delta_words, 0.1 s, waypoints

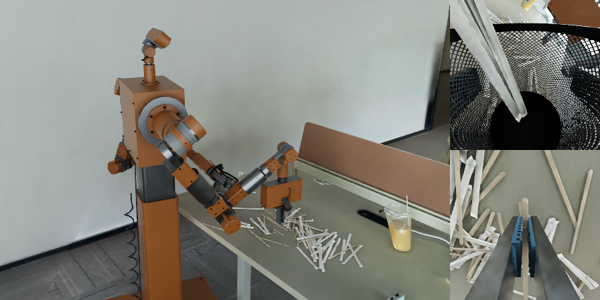R 211 828 1501, 0 100 1, -88 0 -48, 5. L 2 782 1724, 70 41 -59, -25 -63 -73, 88. Base. Camera 895, 0 34 94, 100 0 0

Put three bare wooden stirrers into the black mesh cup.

R left 4 up 11 away 17 tipnear 1 ccw 8 tipright 1 close 5 L right 0 tipaway 0 close 14 B500500500
